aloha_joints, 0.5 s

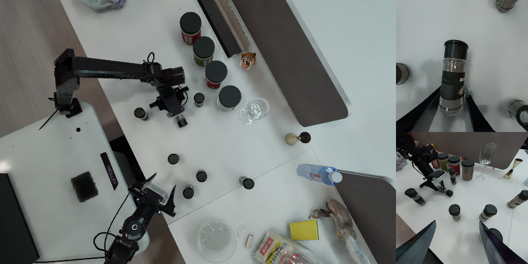R joints 35 52 39 -15 1 -3, 267 -128 194, 70 49 -51, 57 -82 0, 66. L joints -16 121 91 -49 28 71, 404 121 21, 1 -48 -88, -100 -3 1, 38. Camera 417 -87 948, 4 8 -100, 91 -42 0
[-0.286, 2.119, 1.593, -0.861, 0.484, 1.235, 0.44, 0.602, 0.900, 0.683, -0.267, 0.025, -0.051, 0.76]

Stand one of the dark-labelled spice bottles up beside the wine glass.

[-0.286, 2.120, 1.592, -0.867, 0.499, 1.238, 0.00, 0.602, 0.900, 0.683, -0.267, 0.025, -0.051, 0.77]
